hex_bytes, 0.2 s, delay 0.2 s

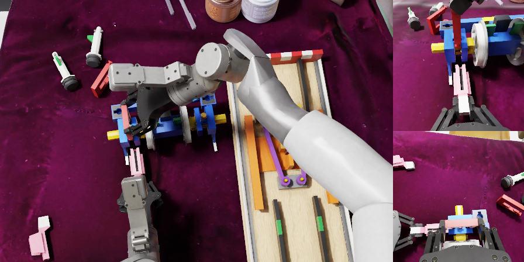R -134 961 349, -70 70 -10, -15 0 99, 50. L -122 1075 245, -13 51 85, 99 0 16, 14. Camera 1113, 0 95 32, 100 0 0

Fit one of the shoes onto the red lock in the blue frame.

7DE7FD82B800800800E51800800800800800800FFF
